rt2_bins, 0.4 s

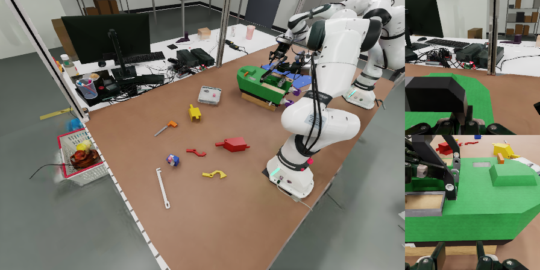R 542 -118 167, -19 83 -53, 97 22 0, 40. L 473 -4 208, 94 22 -28, 23 -97 0, 11. Camera -50 1170 752, 47 -48 -74, -66 -75 7

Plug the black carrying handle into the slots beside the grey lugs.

0 128 128 128 128 128 128 141 128 128 128 128 128 128 255
